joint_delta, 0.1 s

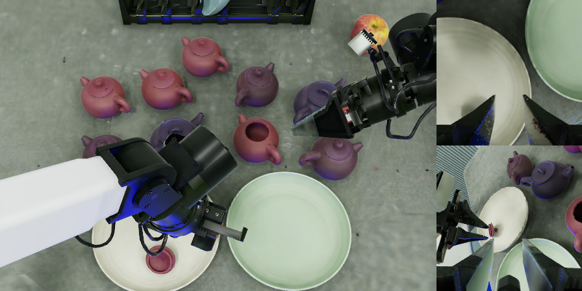R joints 6 110 92 -72 -60 -41, 347 -120 182, -10 86 -50, 66 -32 -68, 26. L joints -50 97 71 -48 -4 -28, 238 28 87, 19 -17 -97, -38 -92 9, 25. Camera -15 -3 724, 52 0 -85, 1 -100 1

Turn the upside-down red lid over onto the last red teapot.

R515515507493443518501 L496481481470482444501
